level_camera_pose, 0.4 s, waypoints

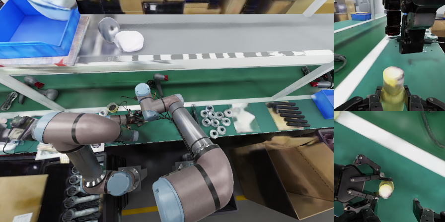R -103 815 346, 0 100 -1, 85 0 53, 63. L -128 907 345, 82 50 28, 33 0 -95, 40. Camera 973, 4 91 41, 100 -4 0
R474704337500600499585500553063 L468727336582550528533500405040

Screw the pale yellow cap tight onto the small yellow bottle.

R479698336500600499585500553062 L468727336582550528533500405001
